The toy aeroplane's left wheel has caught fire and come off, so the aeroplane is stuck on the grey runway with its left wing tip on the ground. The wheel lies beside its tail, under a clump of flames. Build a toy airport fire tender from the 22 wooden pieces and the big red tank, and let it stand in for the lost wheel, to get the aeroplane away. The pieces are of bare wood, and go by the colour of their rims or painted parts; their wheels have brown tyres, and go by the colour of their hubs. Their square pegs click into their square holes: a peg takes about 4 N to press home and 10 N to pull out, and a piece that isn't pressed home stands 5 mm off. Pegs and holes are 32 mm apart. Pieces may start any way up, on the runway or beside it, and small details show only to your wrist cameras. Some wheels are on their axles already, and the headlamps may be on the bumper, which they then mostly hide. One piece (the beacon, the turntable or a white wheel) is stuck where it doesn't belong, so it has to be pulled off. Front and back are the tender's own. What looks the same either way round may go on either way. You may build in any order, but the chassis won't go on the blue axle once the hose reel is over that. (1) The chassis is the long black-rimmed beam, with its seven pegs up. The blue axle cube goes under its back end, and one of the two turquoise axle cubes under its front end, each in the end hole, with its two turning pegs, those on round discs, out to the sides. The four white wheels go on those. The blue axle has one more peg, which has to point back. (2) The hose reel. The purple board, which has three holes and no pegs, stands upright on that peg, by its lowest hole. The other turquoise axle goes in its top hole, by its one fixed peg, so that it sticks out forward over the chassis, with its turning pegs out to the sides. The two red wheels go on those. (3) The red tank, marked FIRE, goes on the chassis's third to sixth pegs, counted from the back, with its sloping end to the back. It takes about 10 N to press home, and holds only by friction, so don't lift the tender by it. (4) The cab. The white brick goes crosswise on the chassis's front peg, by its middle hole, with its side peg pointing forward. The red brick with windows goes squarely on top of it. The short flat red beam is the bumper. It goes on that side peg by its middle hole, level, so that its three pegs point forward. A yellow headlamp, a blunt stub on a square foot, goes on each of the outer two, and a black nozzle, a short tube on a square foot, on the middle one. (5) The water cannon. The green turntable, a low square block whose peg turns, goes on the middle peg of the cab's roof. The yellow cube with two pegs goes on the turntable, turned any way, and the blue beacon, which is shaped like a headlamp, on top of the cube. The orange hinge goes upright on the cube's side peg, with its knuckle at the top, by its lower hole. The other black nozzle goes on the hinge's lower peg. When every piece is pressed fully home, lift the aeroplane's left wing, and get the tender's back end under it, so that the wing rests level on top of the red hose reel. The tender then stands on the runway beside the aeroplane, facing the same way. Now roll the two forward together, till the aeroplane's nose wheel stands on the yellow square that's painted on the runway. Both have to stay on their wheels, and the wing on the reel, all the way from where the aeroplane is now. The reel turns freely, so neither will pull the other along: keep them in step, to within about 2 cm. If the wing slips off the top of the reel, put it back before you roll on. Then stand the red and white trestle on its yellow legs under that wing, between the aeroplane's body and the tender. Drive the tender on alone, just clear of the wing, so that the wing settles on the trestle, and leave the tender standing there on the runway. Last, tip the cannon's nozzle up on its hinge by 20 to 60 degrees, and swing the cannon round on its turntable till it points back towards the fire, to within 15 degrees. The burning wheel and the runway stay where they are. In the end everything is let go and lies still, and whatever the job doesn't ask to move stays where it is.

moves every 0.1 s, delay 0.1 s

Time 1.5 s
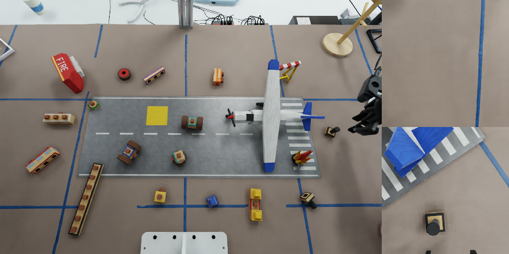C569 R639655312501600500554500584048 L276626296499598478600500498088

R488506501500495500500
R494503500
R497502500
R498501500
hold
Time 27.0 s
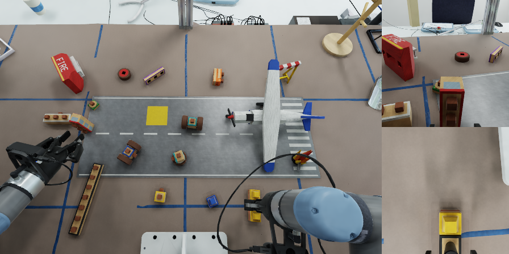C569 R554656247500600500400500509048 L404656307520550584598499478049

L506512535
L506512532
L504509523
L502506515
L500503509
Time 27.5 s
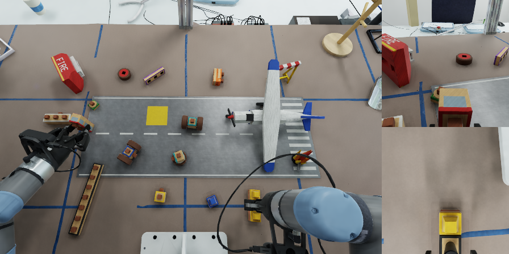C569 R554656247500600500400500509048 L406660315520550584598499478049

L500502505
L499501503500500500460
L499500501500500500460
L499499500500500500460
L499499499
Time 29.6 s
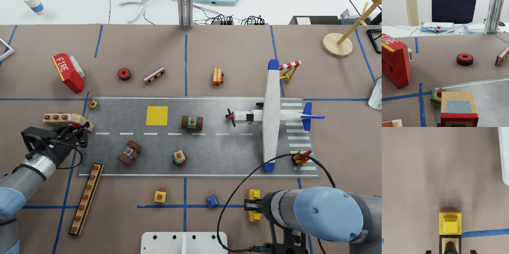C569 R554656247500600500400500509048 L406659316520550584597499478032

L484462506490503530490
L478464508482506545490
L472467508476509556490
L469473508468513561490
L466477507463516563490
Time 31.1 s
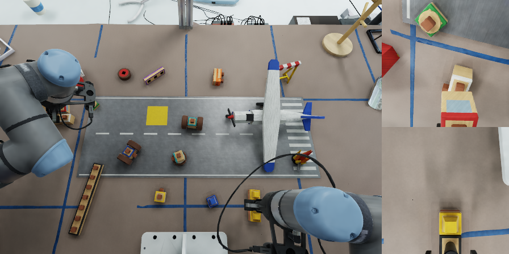C569 R554656247500600500400500509048 L382647323435576497512506401032

L485510504463507508490
L491507503477504504490
L495503502488502502490
L498501502494501501490
hold
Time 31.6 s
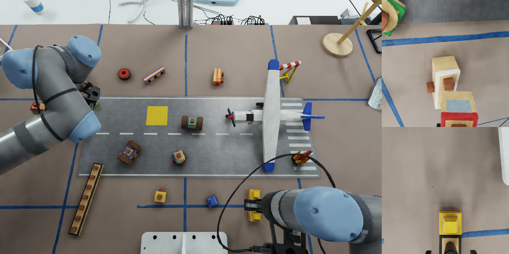C569 R554656247500600500400500509048 L379650324430568478506475403032

hold
hold
hold
hold
hold
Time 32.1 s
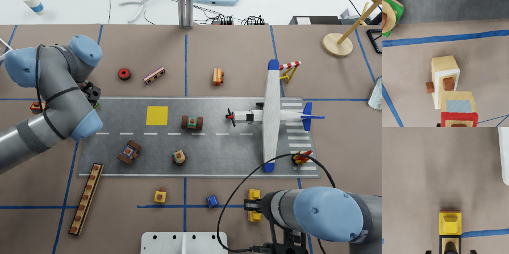C569 R554656247500600500400500509048 L379650324429567478506474404032

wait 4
L500507501
L500514502501500500490
L500516502
L501516501
L501514499
L501512499
L499509497
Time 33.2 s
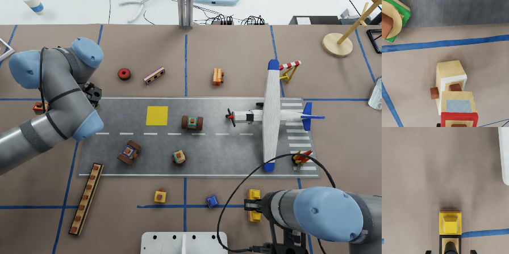C569 R554656247500600500400500509048 L378654325430568478506475403032

L497506495
L496504494
L495503493
L496504494500500496490
L496505495500499491490
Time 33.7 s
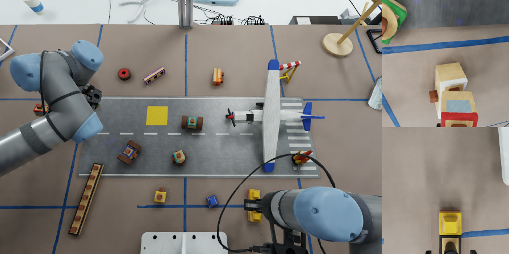C569 R554656247500600500400500509048 L377655324430568478506475403032

L497506496500499487490
L496506498501498484490
L496506499501498484490
L497505499501498485490
L497505499500499487490
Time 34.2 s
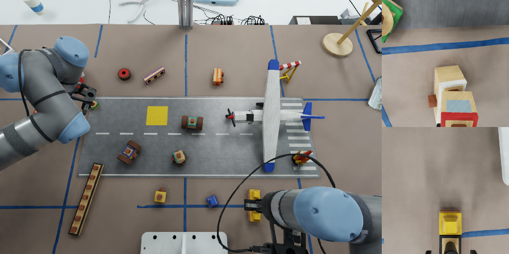C569 R554656247500600500400500509048 L376657323440577477504475403032

L498504499500499488490
L498503498506500491490
L499503498512500493490
L499502497517500496490
L500502497520500498490
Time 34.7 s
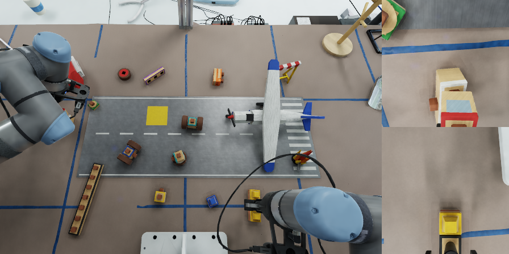C569 R554656247500600500400500509048 L376658323449584482503481402032

L501503496519500499490
L501504497518500499490
L501503498513500499490
L501503498509500500490
L501503498505501500490
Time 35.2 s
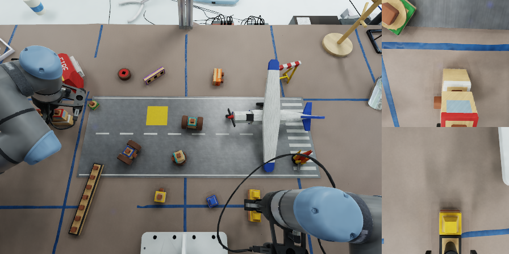C569 R554656247500600500400500509048 L376658323450586497503498400032

L501503498
L501503498
L501503498
L501503498
L501503498
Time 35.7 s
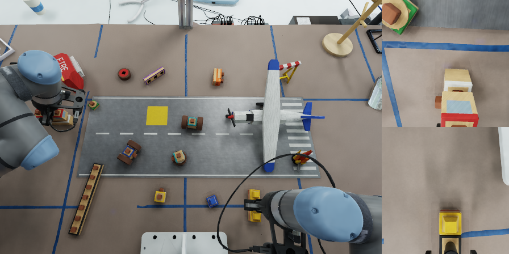C569 R554656247500600500400500509048 L376658323450586500502501400032

L501503498
L501502498
L501502498
L501502498
L501502498
L501502498
L501502498
L501503498
L501504498
L501504498
L501505498
L501505498
L501505498
L501504497
L501504497
L501505498
L501504498
L500503499
L501502499
L501502499
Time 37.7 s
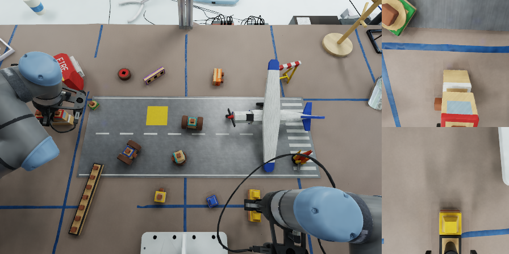C569 R554656247500600500400500509048 L376659322449586500502501400032

L501502499
L501502499
L501502499
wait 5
L500500500
L500502500
L500503500
L500504500
L500504500
L500504500
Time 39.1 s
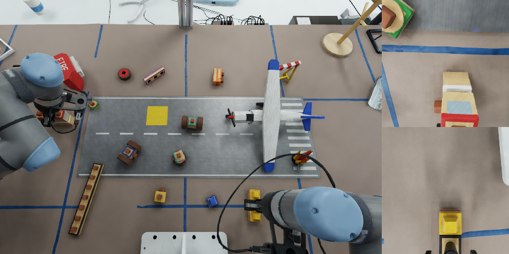C569 R554656247500600500400500509048 L376660322450586500502501400032

L500503500
L500502500
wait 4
R499507490
R498515481
R497525475
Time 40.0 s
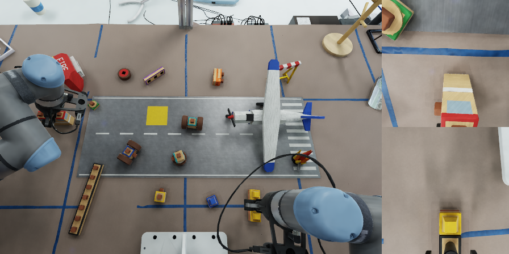C569 R553657247500600500400500509048 L376661322450586500502501400032

R498534473501500500500
R499536479
R499535486
R500526492
R500518495
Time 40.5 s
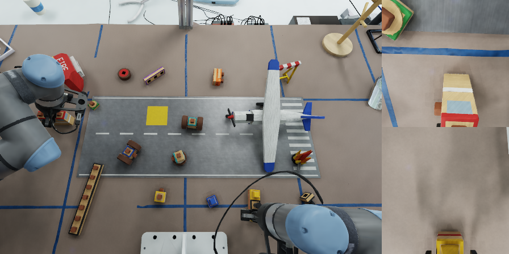C569 R553666240500600501400500509048 L376661322450586500502501400032

R500510497
R500505498
R500503499500500500460
R500502499500500500460
R500501499500500500460
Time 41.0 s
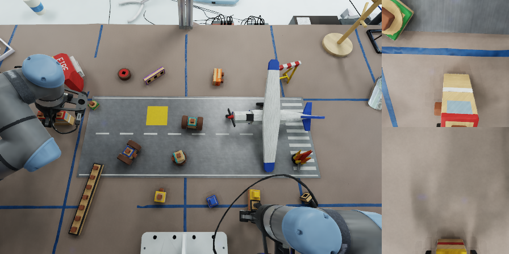C569 R553669240500600501400500509048 L376661322450586500502501400032

hold
R500501499500500500467
R500501499500500500468
R500501499500500500468
hold
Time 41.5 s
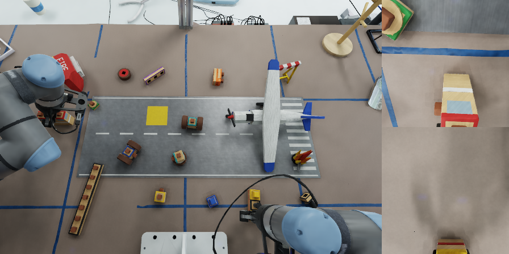C569 R553669240500600501400500509032 L376661322450586500502501400032

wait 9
R498489500500501500490 L501487499
R496476501500503501490 L502473498500501499490
R481465508501518505490 L514453491498506494490
R466456516501534509490 L524436485497511489490
R451455525501554515490 L540428475496520481490
R440456530499569520490 L553425467496528475490
R435459533496580524490 L566432460497538469490
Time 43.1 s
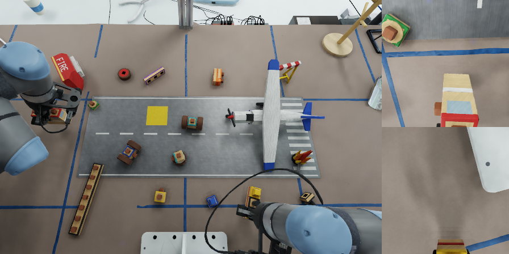C569 R544658244493600503409492540032 L384646318459591502491498400032

R432463534493586527490 L576439455499545464490
R432467534488588529490 L582452452503551461490
R432471533484588531490 L586462449507554460490
R432474533478588533490 L587475447512555460490
R430476534474588535490 L586484447516555461490
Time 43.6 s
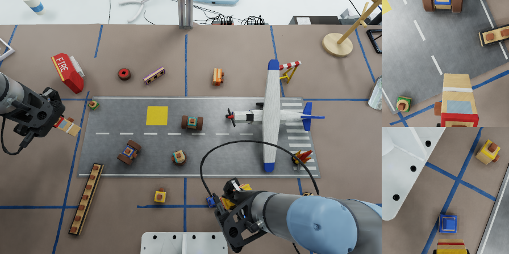C569 R525649253471595511476482595032 L407631304501599514445512417032

R429477534469588537490 L584494447521553463490
R427479535465587539490 L583502447525551464490
R424480536459586541490 L582515447529548465490
R421481537455585543490 L582525447532546466490
R417483539450583545490 L574534451531538470490
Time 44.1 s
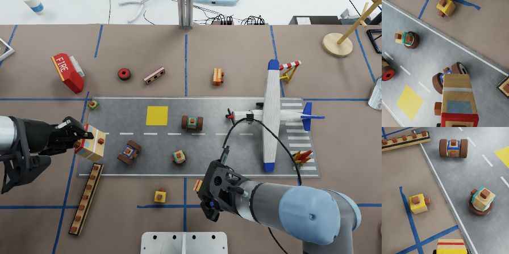C569 R506644262450585517554515583032 L434633289548585522424553463032

R413484540446581547490 L566539455529532474490
R408487541443576547490 L551537465522522480490
R405490542442571547490 L539532473517516486490
R413493538449559541490 L525522483511509491490
R423495533457547535490 L515514490507505495490
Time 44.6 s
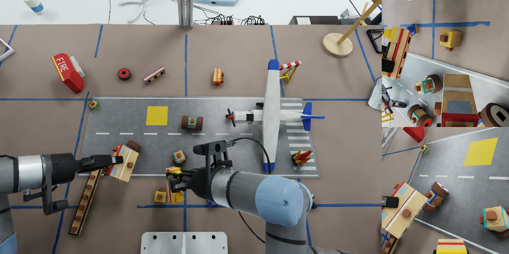C569 R483641272432569523573567514032 L451644278572565524433574500032

R444496525469532525490 L508507495504503497490
R465497516481519515490 L503503498
R481497509490510508490
R491498505496505504490
R495498503498502502490
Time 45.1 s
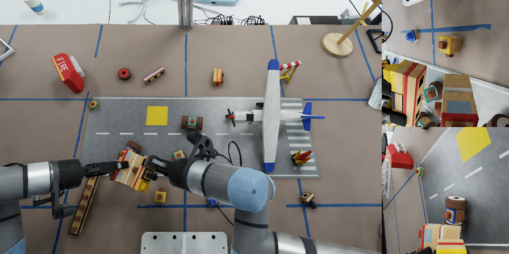C569 R470640277425561526556580477032 L452646276574562524435576504032

R497498503
R498498502
R499498502
R499498502
R499498501
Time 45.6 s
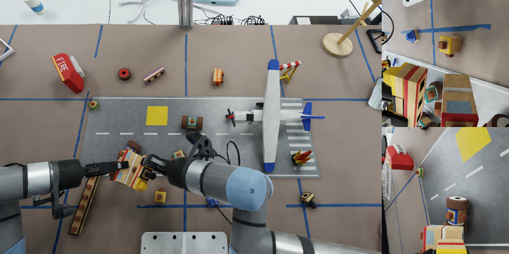C569 R469640278424560526555580476032 L452645276574562524435576504032

R499499501
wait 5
R496504502
R493509503
R491511503
R491511503
R492509502
R494508501
R495504502
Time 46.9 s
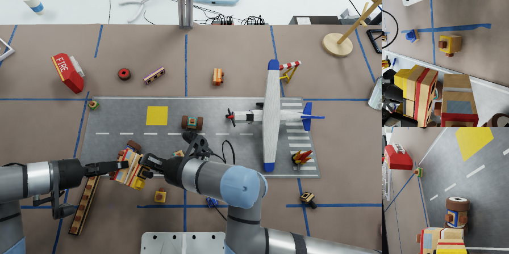C569 R467643279424560526555580476032 L452645276574562524435576504032

R496502504
R497500504
R498499504
R497500504497498496490
R497500503494495493490
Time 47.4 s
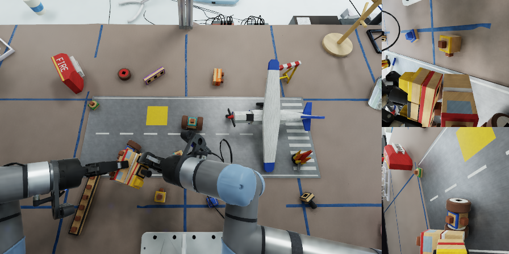C569 R466643280424560526555580476032 L452645277574562525435576504032

R496501503490493490490
R496501503488491488490
R496501503488491488490
R497501502489491488490
R497501501491493491490
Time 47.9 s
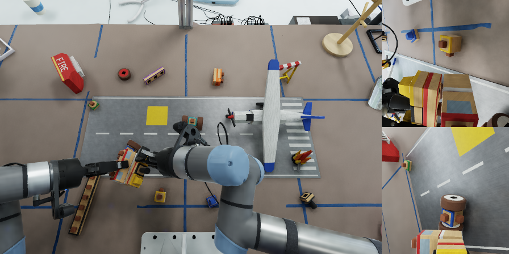C569 R464644280430570512566570473032 L452645277574562525435576504032

R498502500494495493490
R499501500496497496490
R499501500498499498490
hold
hold
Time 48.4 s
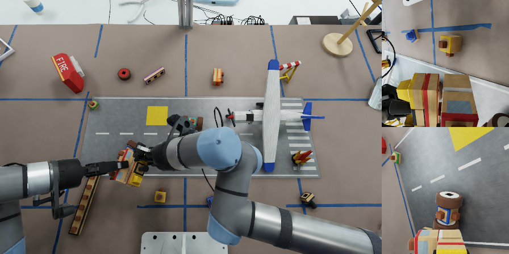C569 R464645281434575506571565472032 L452645276574562525435576504032

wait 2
R499501500
R498503500
R497504500
R496504500
R496504500
R496504500
